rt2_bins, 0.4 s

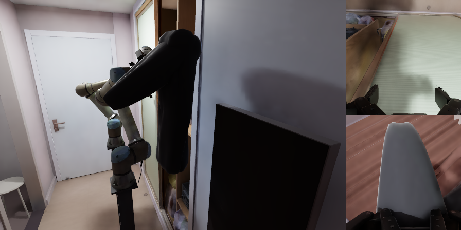R 116 -629 1726, -20 -95 -24, 60 8 -80, 47. L 370 363 1417, 46 -1 -89, -1 100 -1, 87. Camera -60 -1345 1765, 35 89 -29, 93 -36 0

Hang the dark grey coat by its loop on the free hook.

0 124 109 126 125 142 128 232 128 128 128 128 128 128 0
